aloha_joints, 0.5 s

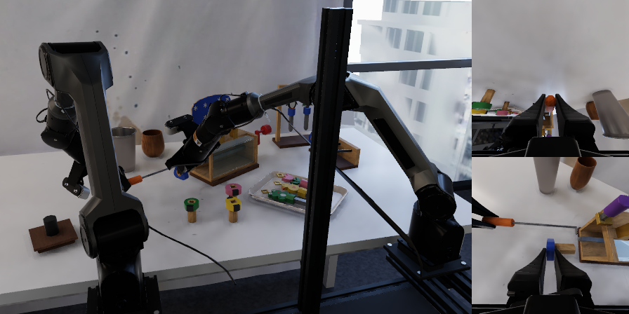R joints 48 131 -103 -28 31 39, 381 152 87, 55 33 -77, 56 -83 4, 13. L joints 19 109 -56 -56 48 -59, 364 312 62, 34 -49 -80, 85 53 4, 18. Camera -578 232 528, 90 -20 -40, -22 -98 0
[0.336, 1.901, -0.980, -0.973, 0.832, -1.031, 0.18, 0.831, 2.290, -1.793, -0.486, 0.542, 0.675, 0.13]

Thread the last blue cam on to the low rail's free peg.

[0.377, 1.630, -1.139, -0.675, 0.860, -1.064, 0.00, 0.617, 1.877, -1.263, -0.067, 0.469, 0.165, 0.00]
